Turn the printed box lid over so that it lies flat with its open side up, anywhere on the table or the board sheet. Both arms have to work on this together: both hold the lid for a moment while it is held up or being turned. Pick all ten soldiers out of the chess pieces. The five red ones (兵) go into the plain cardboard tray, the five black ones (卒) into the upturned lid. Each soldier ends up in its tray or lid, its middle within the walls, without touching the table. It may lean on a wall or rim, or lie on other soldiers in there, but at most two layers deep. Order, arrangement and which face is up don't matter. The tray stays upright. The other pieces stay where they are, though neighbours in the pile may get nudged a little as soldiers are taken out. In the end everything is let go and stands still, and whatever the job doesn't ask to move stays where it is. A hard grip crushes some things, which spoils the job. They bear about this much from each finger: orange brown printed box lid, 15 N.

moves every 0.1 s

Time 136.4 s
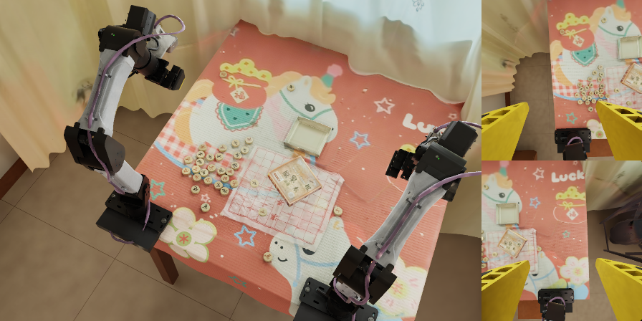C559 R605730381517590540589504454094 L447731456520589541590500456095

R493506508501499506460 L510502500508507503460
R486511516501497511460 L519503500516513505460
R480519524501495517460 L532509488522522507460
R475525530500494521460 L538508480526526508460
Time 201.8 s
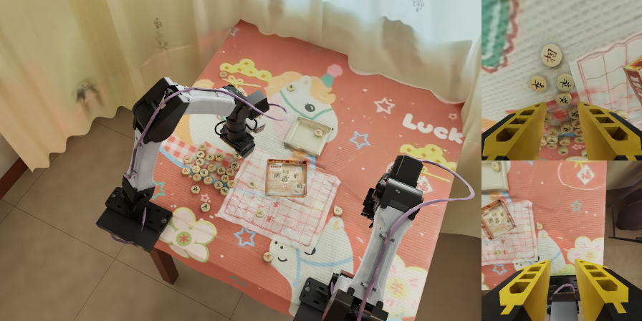C559 R587753368512595528588503453034 L497800440503600504573500432044

L499516496496501503500
L500511497497501502500
L500510497497501501500
L500510497497501501500
L500510497497501501500
L500510497497501501500
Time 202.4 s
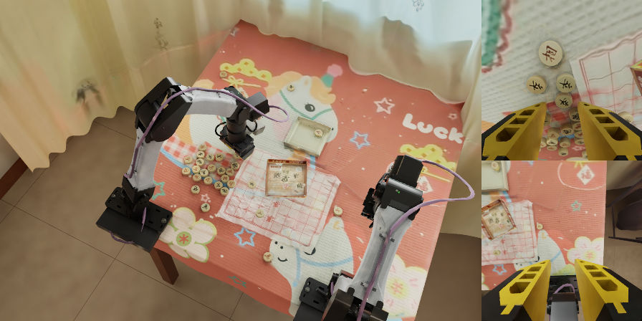C559 R587753368512595528588503453034 L497802440501600503573501432044

L501509498
L501506499
L502502500
L502499500
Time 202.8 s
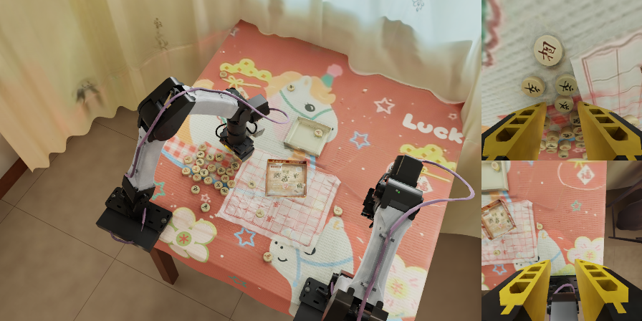C559 R587753368512595528588503453034 L496804439500600501573501431044

L502499500
hold
hold
hold
L500499501501500500474
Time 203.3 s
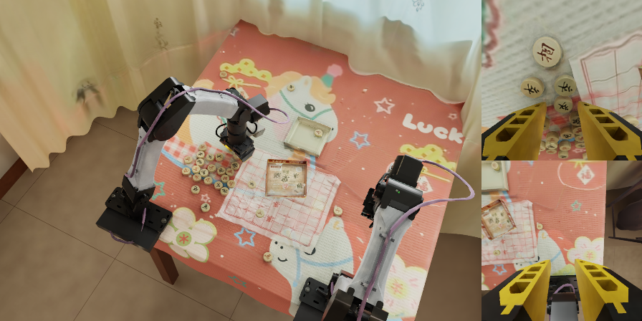C559 R587753368512595528588503453034 L497804439500600501573500431038

L500499501501500500474
L500499500500500500486
L500499500500500500493
L500499500500500500493
L500499500500500500493
L495488497499499502490
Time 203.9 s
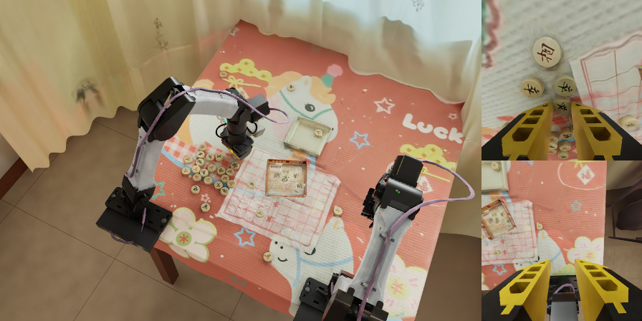C559 R587753368512595528588503453034 L497804439500600501573500431025

L490477493497499505490
L496463492498500504504
L506450494
L526450485501506499500
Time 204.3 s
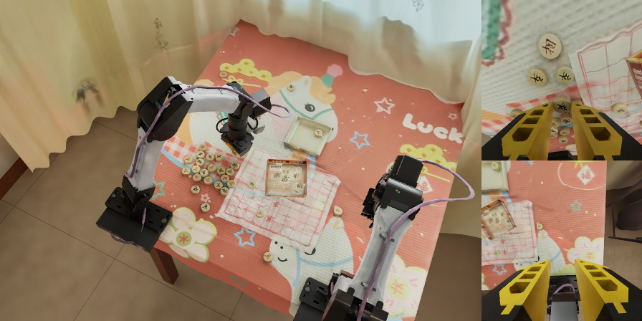C559 R587753368512595528588503453034 L497797439497600498572501431025

L539456475501511500490
L551469462500516501490
L555482457499518504504
L563498459500517503500
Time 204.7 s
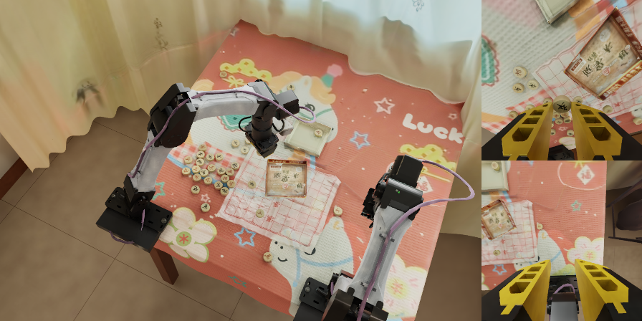C559 R587753368512595528588503453034 L518785429503600501557500418025

L569505463501516500500
L555519472501512499490
L539532480501508500490
L512541488500504504504
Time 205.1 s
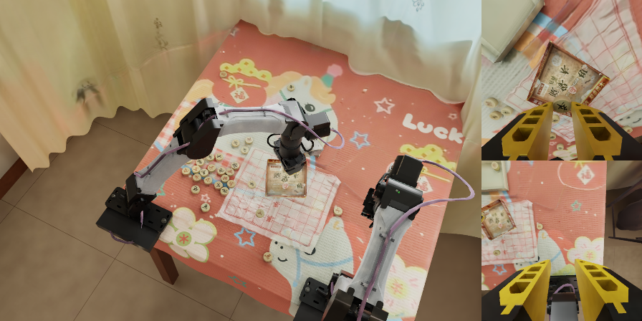C559 R587753368512595528588503453034 L535792419503600501545500411025

L501543496500501504500
L497530498
L497521498501500502490
L502511499
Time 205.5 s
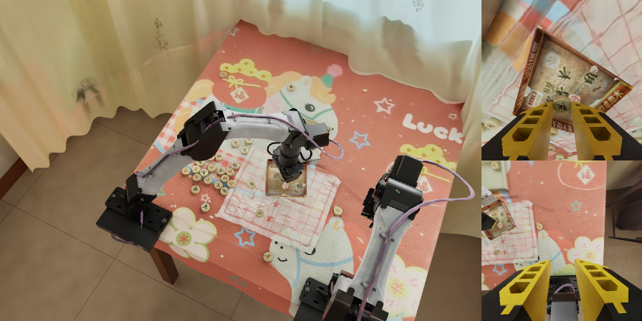C559 R587753368512595528588503453034 L534800419500600500545500411025

L503507500501500500504
L501507499
L500507499501501501490
L500507499
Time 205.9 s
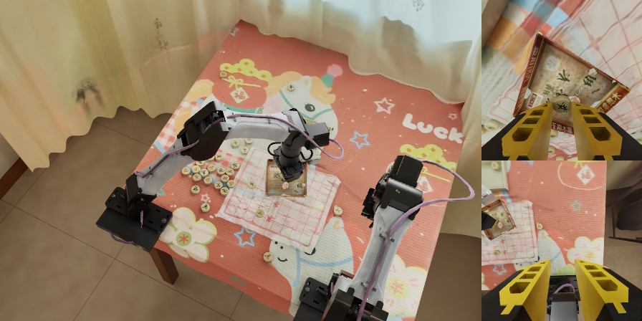C559 R587753368512595528588503453034 L535800419501600501545500411025

L499507499501500502504
L498506499
L499505499
L499501500500500501490
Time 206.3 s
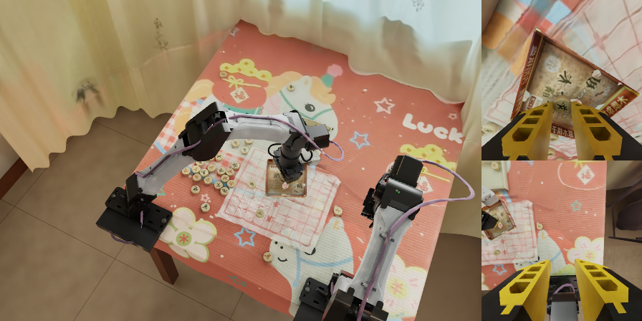C559 R587753368512595528588503453034 L534802419500600501545501411025

hold
L500498499500500500504
hold
hold
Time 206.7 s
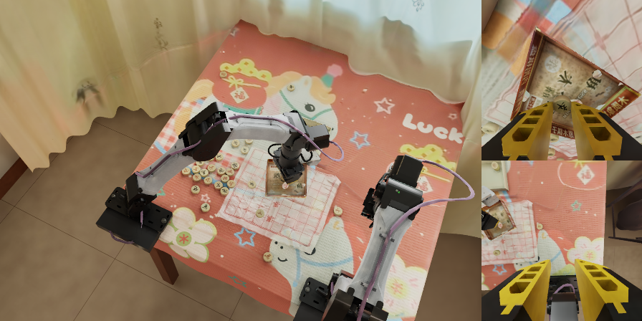C559 R587753368512595528588503453034 L534802419500600501545501411025

L500498500500500500490
hold
L500498500500500500504
hold
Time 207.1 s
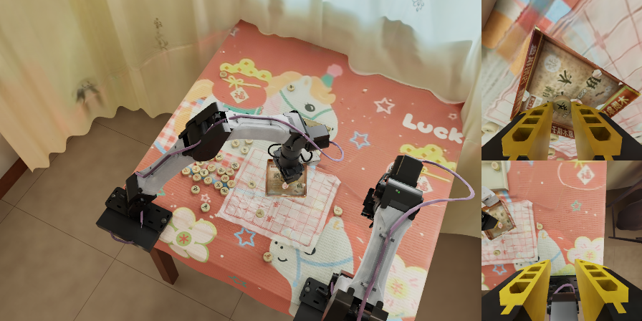C559 R587753368512595528588503453034 L534802419499600501545501411025

hold
L501499500500500499514
L501499500500500499510
L501499500500500499505
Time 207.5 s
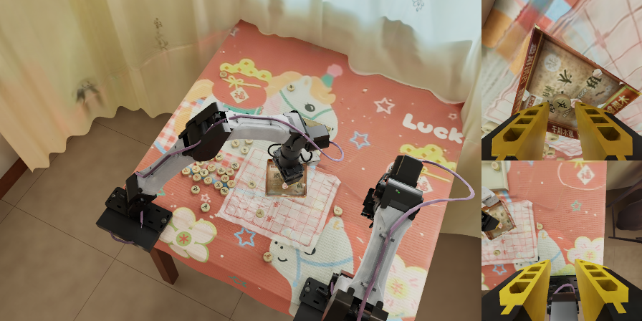C559 R587753368512595528588503453034 L534802419499600501545501411035

hold
hold
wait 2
L496485499500501502500
L491471498499502504500
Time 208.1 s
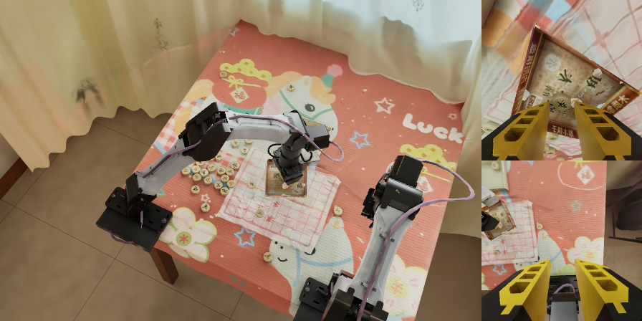C559 R587753368512595528588503453034 L534802419498600501545501411034

L497454507501508499511
L504443516504513492511
L483454533505519491506
L460466549506522492500
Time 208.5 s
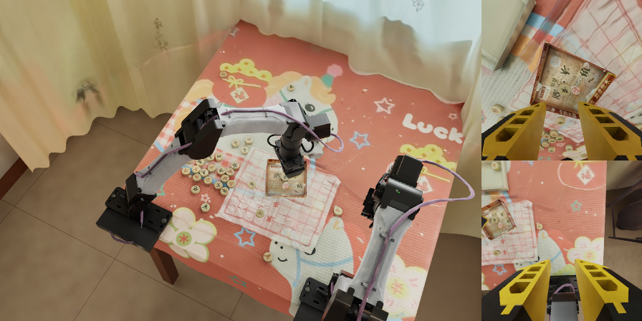C559 R587753368512595528588503453034 L532791422503600502533501406044

L440484562507522495500
L438499567507523495500
L445509561507523495500
L451514554506523495500
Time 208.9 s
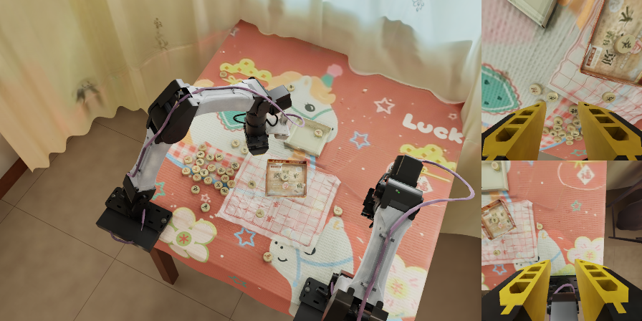C559 R587753368512595528588503453034 L509792442504600504518503402044

L459511545505518495500
L464507538505513495500
L481500524504510495500
L494495513504507496500
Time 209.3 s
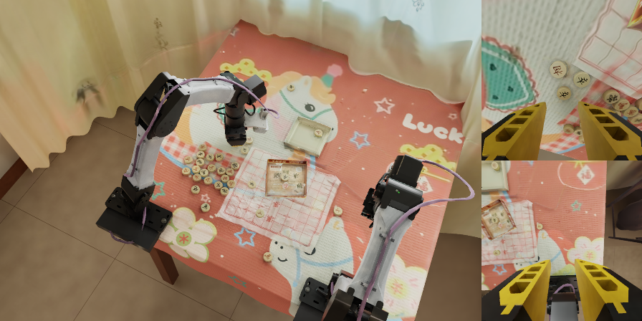C559 R587753368512595528588503453034 L496797453504600506509505401044

L504492506503506496500
L504492503502504496500
L503492502502502497500
L503492501502502497500
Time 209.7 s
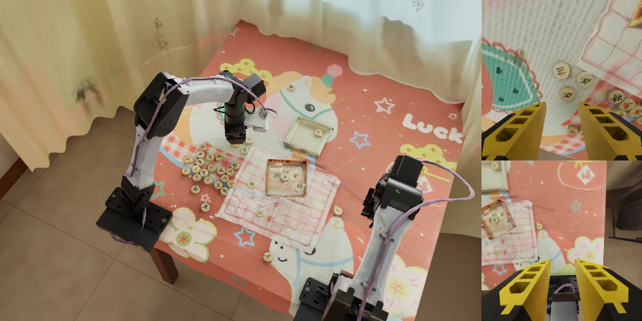C559 R587753368512595528588503453034 L496796454506600507506507400044

L502493500501501497500
L501496500
hold
L500502498
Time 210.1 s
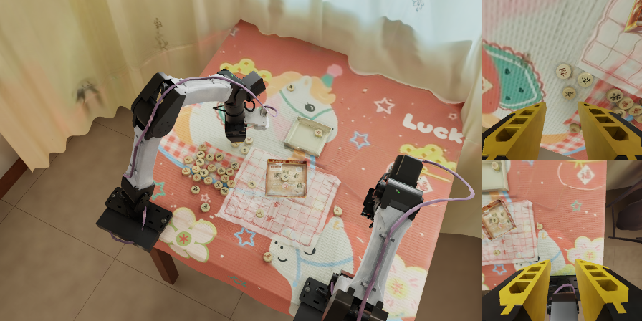C559 R587753368512595528588503453034 L497794454508599509505508400044

L500502498
L500502498
L500502499
hold
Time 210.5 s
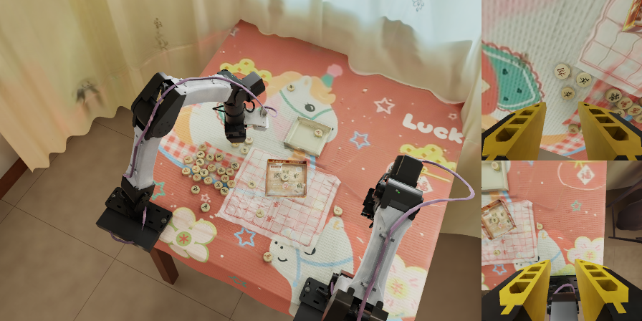C559 R587753368512595528588503453034 L497795454508599508505507400044

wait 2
L500508498498500501500
L501516495495501502500
L499523494494501504500
L496530494493501507500
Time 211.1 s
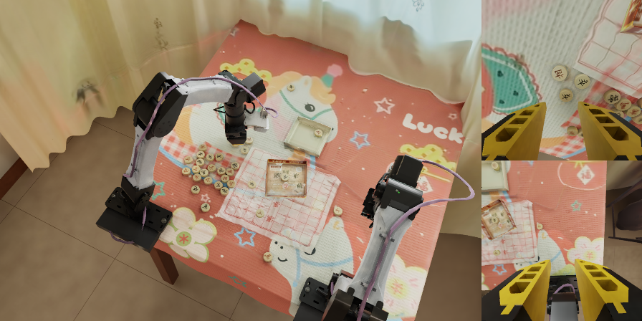C559 R587753368512595528588503453034 L497796453509599506505505400044

L494529495494501507500
L494524496495500506500
L496515497497500504500
L498511498498500503500
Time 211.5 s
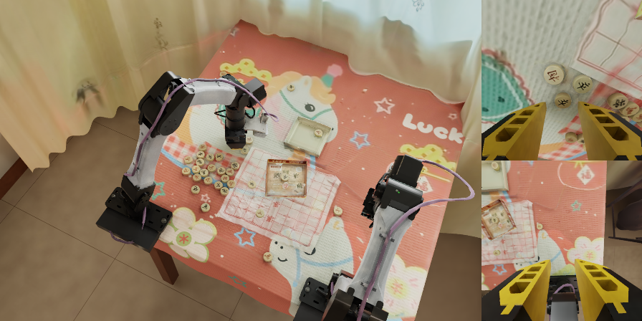C559 R587753368512595528588503453034 L496801452504600502504501400044

L498510498498500503500
L498510498498500503500
L497510499498500503500
L497510499498500503500
L498508499
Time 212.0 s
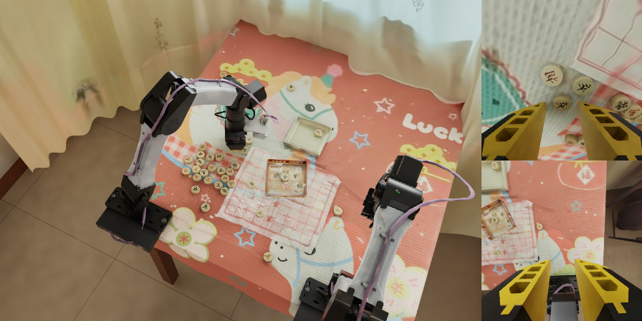C559 R587753368512595528588503453034 L496803452503600500504500400044

L499504500
hold
L500498501
L501498501
L501498501
L500498501
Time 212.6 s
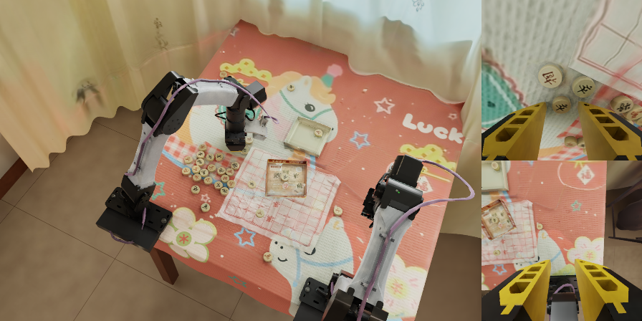C559 R587753368512595528588503453034 L496804452502600500504499400044

hold
hold
hold
L500499500500500500473
L500499501501500500473
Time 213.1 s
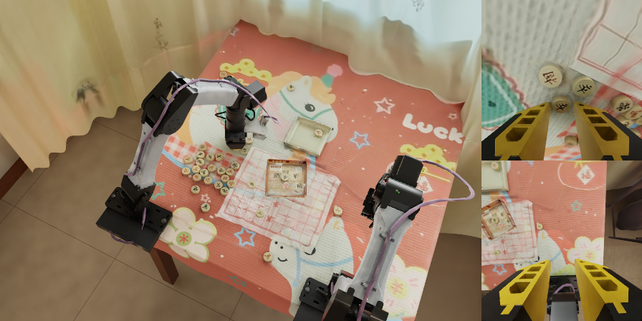C559 R587753368512595528588503453034 L496804452501600499504499400028

L500500501501500500486
L500500501501500500493
L500500501500500500493
L500500500500500500494
L496489496498500502504
L491478492497499504490
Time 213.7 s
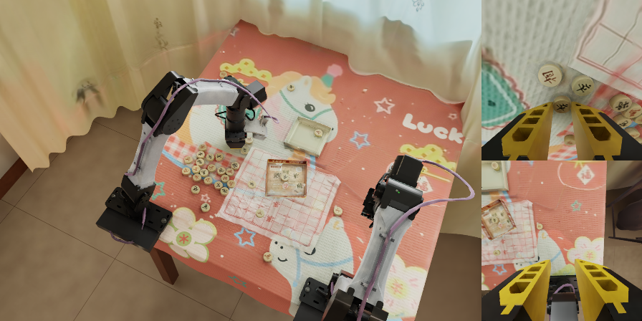C559 R587753368512595528588503453034 L495803451500600499504499400025

L497465493498498502490
L503454494500497500504
L521452487501497498500
L535454477502498496500
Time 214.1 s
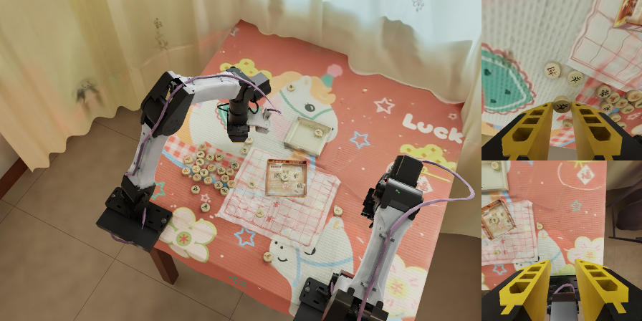C559 R587753368512595528588503453034 L499793450500600499505499400025

L548466463501500496490
L552476456499500498490
L556487454498500498504
L559498455497499499500
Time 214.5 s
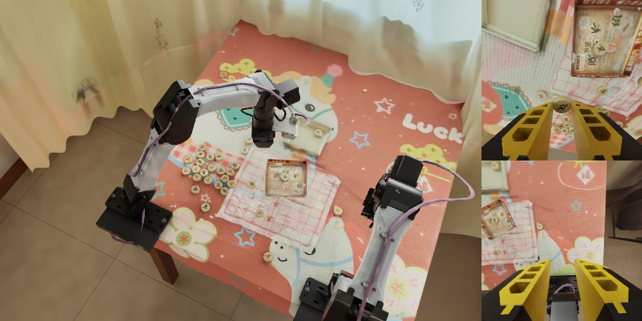C559 R587753368512595528588503453034 L520784438507600503498503400025

L562508458498500497500
L568510461499501494490
L553523470499500495490
L537535478498499497504
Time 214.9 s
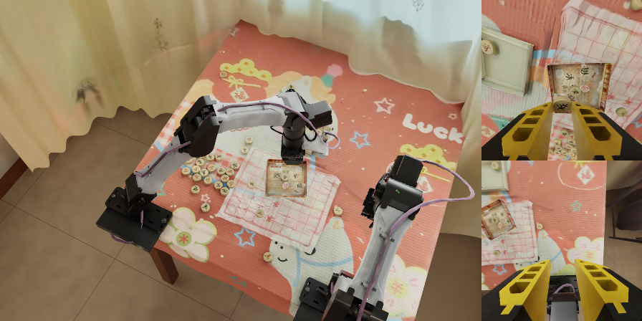C559 R587753368512595528588503453034 L539786426512599503492504400025

L513544487497497501500
L502546496497496502500
L499535498498496501490
L500525499498497501490
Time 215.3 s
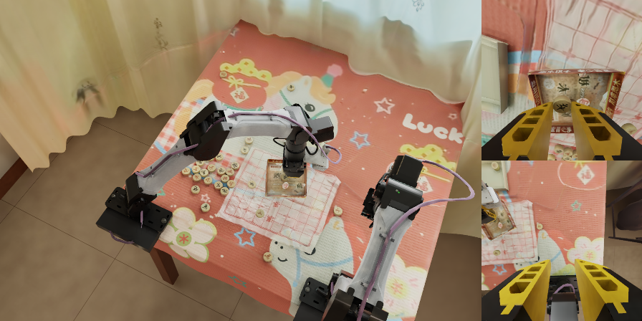C559 R587753368512595528588503453034 L540799423508600502493502400025

L503515500498498499504
L503511500
L502509499
L500509499498498500490
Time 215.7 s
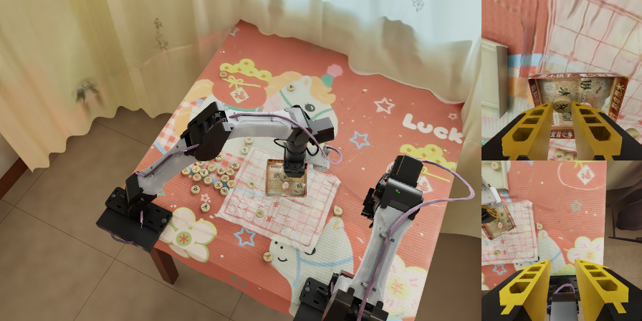C559 R587753368512595528588503453034 L541800423509600502493503400025

L499509498
L499509499498498500504
L499508499
L499506499
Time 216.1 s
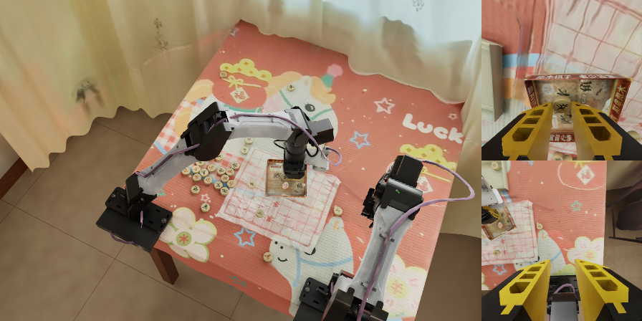C559 R587753368512595528588503453034 L541801423509600501494501400025

L500503500499499500490
hold
L499500501500500500504
hold
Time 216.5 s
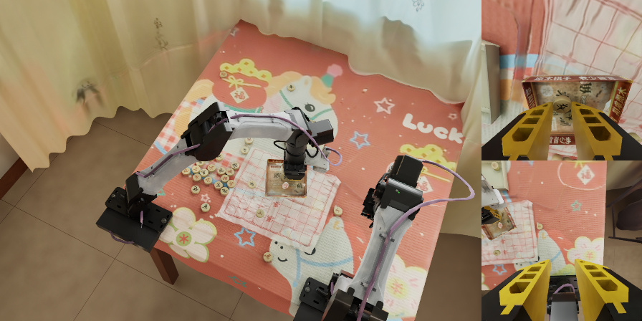C559 R587753368512595528588503453034 L541802422509600500494501400025

hold
L500499501500500500490
hold
L500499500500500500504
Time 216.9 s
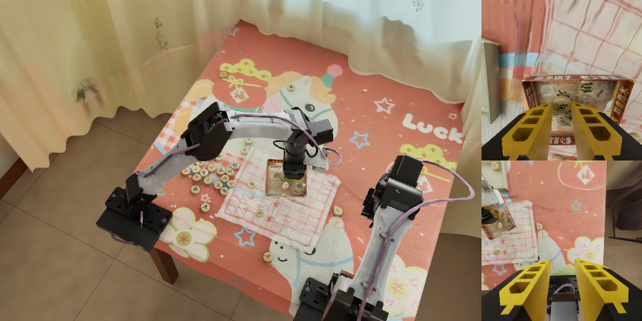C559 R587753368512595528588503453034 L541802423509600500495501400025

L500499500500500500514
L500499500500500500510
L500499500500500500505
hold
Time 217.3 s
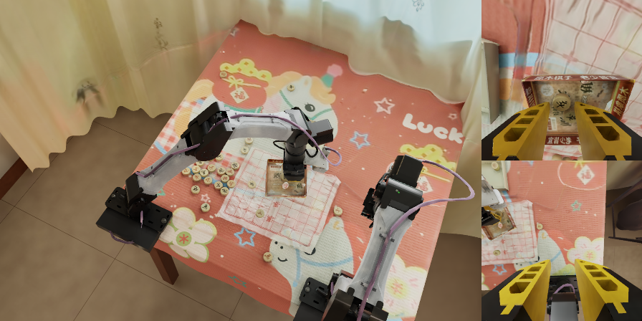C559 R587753368512595528588503453034 L541802423509600500495501400034

hold
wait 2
L494487499500500503500
L489475497499501505500
L496458503501498500511
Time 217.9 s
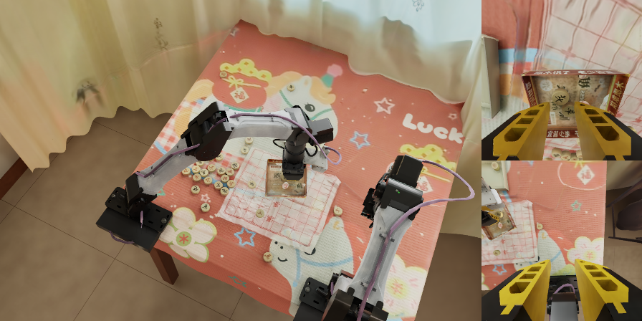C559 R587753368512595528588503453034 L540799422507600499495500400036

L505446510503496494511
L487454523503487493506
L467462534504480493500
L446477542503475495500
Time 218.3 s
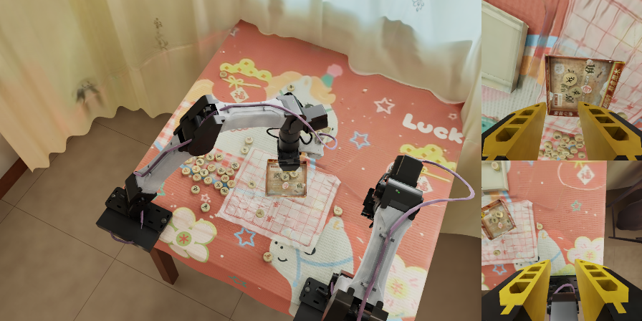C559 R587753368512595528588503453034 L533792428507600500507500400044

L442488546504473494500
L448499544505475494500
L454505539505477495500
L463505532505481496500
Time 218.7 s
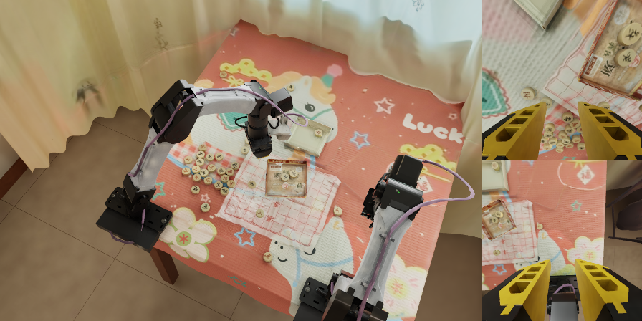C559 R587753368512595528588503453034 L511795440505600501534499406044

L468502528505484496500
L483495519506490496500
L496489512506495495500
L505486507507499495500
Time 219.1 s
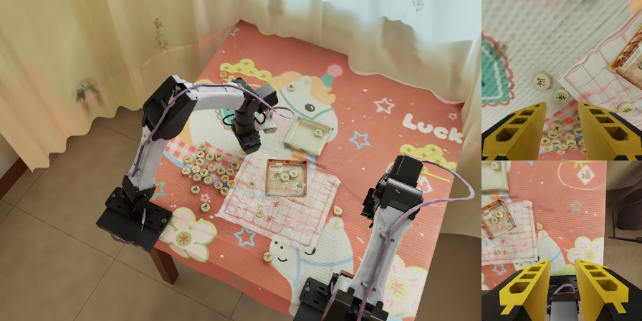C559 R587753368512595528588503453034 L504798445505600502545499411044

L505486505506500496500
L503487503505500497500
L503487502505500497500
L502489502504500498500
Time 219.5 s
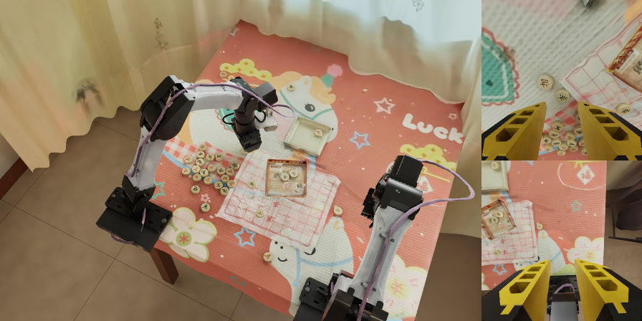C559 R587753368512595528588503453034 L504796446508600505545501411044

L501493502503500499500
hold
hold
hold
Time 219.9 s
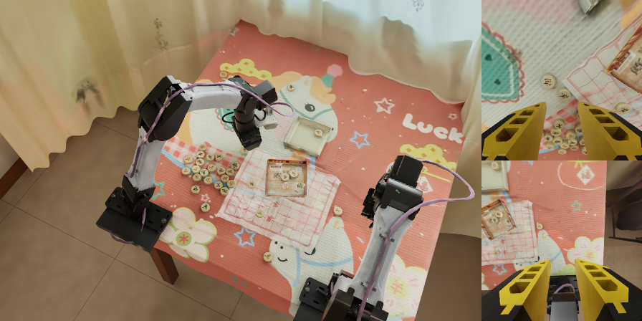C559 R587753368512595528588503453034 L505794446508599507545503411044

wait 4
L499509498498500502500
L498517497497500504500
L496524496495500505500
L494531495494500507500
L493531495494500507500
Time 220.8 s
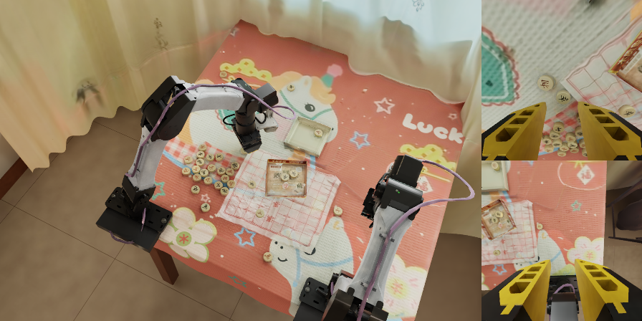C559 R587753368512595528588503453034 L504799446505600505545502411044

L494527495495500506500
L495519496496500505500
L497513498497500503500
L498511498497500503500
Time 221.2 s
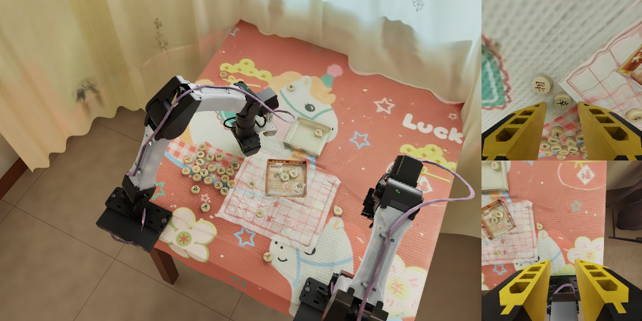C559 R587753368512595528588503453034 L503802445502600503545502411044

L498510498498500502500
L498509498498500502500
L498509498498500502500
L498508498498500502500
L498506498
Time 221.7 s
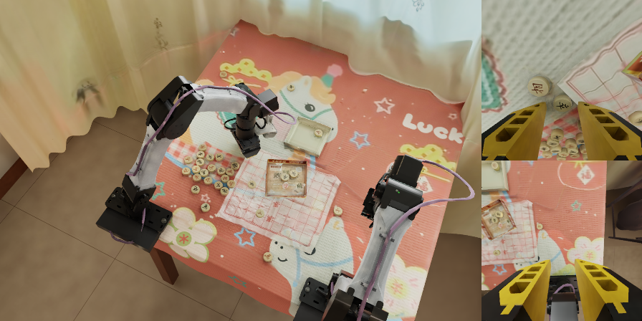C559 R587753368512595528588503453034 L503804445500600502545501411044

L499502499
hold
hold
L500500500500500500473
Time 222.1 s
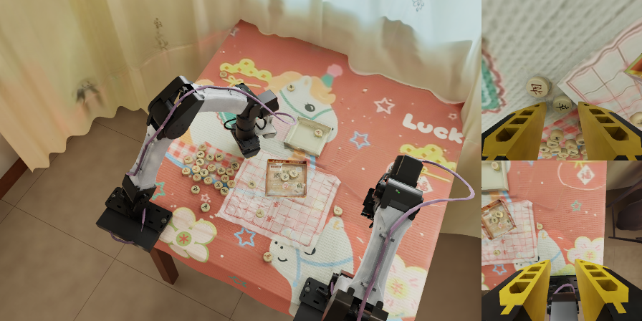C559 R587753368512595528588503453034 L503804445500600501545501411038

L500500500500500500473
L500500500500500500486
L500500500500500500493
L500500500500500500493
L500500500500500500493
L495488497498500503490
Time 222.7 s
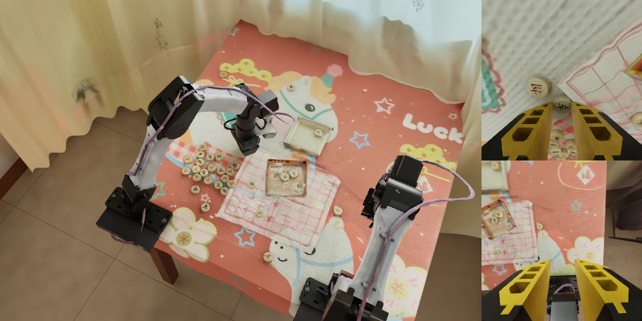C559 R587753368512595528588503453034 L502804444500600501545501411025

L489476493496499505490
L498460492498501503490
L509447493500503499490
L528447482502510495490
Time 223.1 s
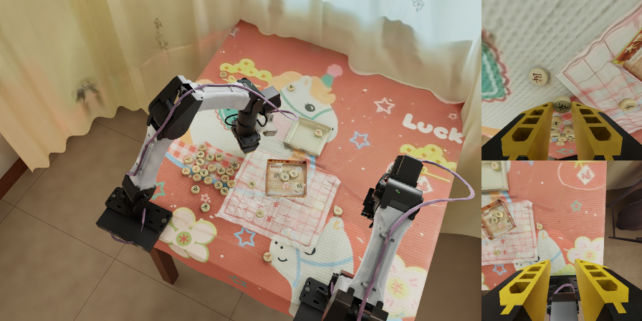C559 R587753368512595528588503453034 L503797443496600499543501410025

L542451468502517494490
L553463453501523494490
L558473446501526494490
L564488447501526494490
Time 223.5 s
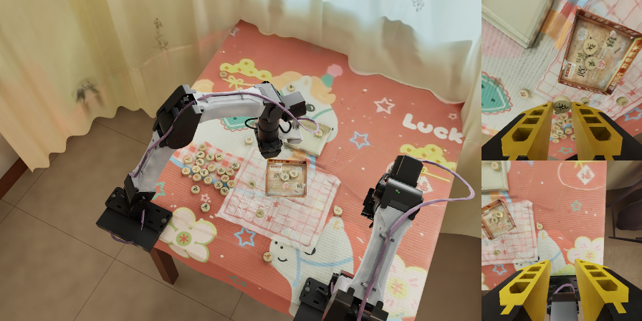C559 R587753368512595528588503453034 L522786429506600503521502402025

L568500449501526494490
L557518459500520494490
L544529468500516495490
L520537482499509499490
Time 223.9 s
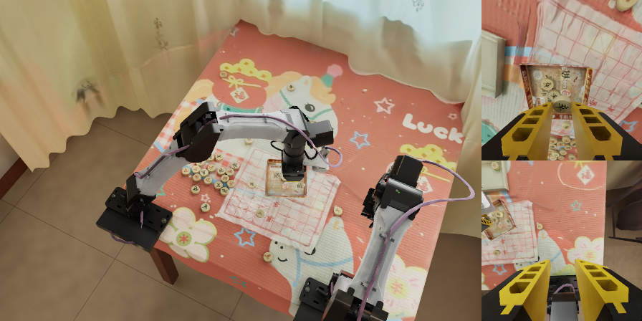C559 R587753368512595528588503453034 L539793415509600502500502400025

L509539495499504500490
L503528500
L502519500499502500490
L505508501
